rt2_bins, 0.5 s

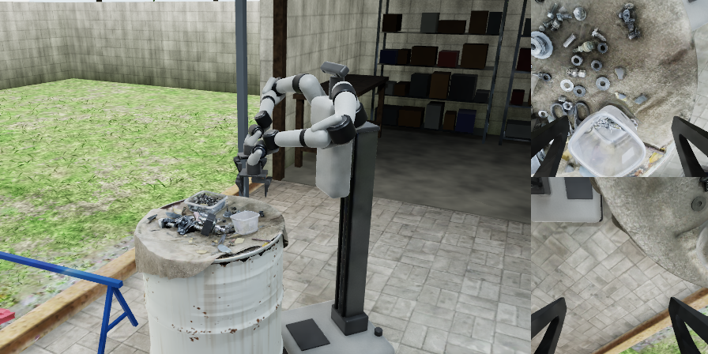R 308 -170 124, 0 1 -100, 100 3 0, 89. L 374 90 134, -4 -8 -100, -87 49 0, 89. Camera 896 1711 823, -31 -89 -34, -94 33 0

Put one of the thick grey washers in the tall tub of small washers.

0 128 128 128 128 128 128 2 145 102 130 122 132 94 3
